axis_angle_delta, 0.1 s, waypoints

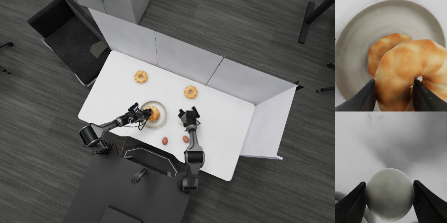R 367 -121 72, -5 12 -99, -64 -77 -6, 47. L 299 120 106, 31 -18 -93, 79 -51 35, 37. Camera 143 -98 1387, 18 8 -98, 40 -92 0

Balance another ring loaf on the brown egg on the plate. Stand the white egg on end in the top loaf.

right position: 0.0 0.0 0.1; rotation: -0.93 -0.32 0.20 0.1; gripper: 4.2
left position: 0.1 0.0 -0.8; rotation: -0.06 -0.75 0.65 0.4; gripper: 3.2
